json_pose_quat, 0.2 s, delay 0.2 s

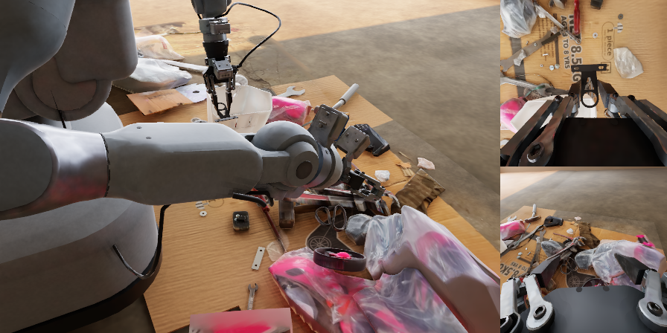R 417 -326 220, 78 24 -59, 28 -96 -2, 101. L 320 146 163, -2 -25 -97, -99 12 -1, 30. Camera -64 -801 718, 36 72 -59, 90 -44 1
{"right": {"position": [0.417, -0.326, 0.220], "rotation": [0.072, -0.882, -0.120, -0.449], "gripper": 0.101}, "left": {"position": [0.320, 0.146, 0.163], "rotation": [0.093, 0.659, -0.741, 0.089], "gripper": 0.030}}

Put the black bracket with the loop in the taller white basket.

{"left": {"position": [0.353, 0.196, 0.165], "rotation": [0.083, 0.638, -0.761, 0.076], "gripper": 0.000}}
